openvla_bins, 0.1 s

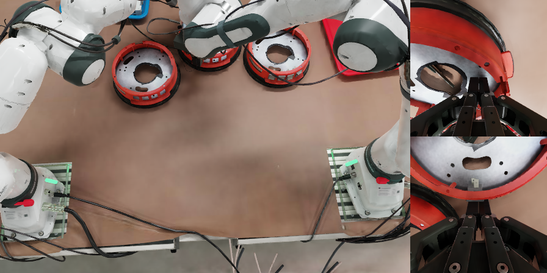R -26 -257 1178, 1 34 94, 93 35 -14, 0. L 31 -417 1255, 40 39 83, 26 -92 30, 0. Camera 1085, 0 -34 -94

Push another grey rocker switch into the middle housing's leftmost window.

128 128 128 128 128 128 0 128 128 128 128 128 128 0
